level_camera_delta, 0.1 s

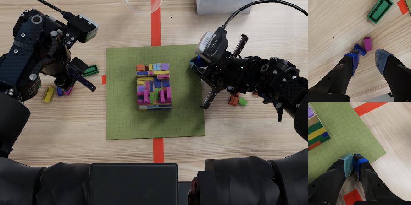R 66 836 334, -68 62 40, 51 0 86, 0. L -182 807 294, 0 100 0, 81 0 -59, 22. Camera 849, -1 96 29, 100 1 0

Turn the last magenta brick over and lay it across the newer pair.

R499498501501500501500 L503501503501501500501
